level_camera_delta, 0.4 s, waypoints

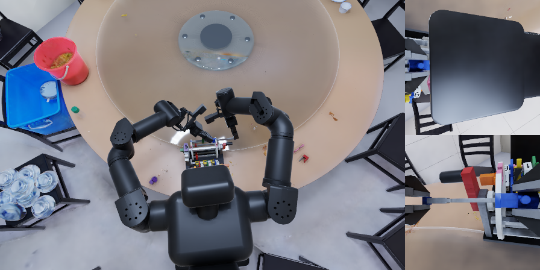R 163 1079 371, 32 69 -65, -7 70 71, 12. L 21 1081 355, 75 50 -43, 6 -70 -71, 18. Camera 1258, -2 94 33, 100 2 0

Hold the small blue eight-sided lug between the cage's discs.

R492500499500500500488 L500500500500500500482
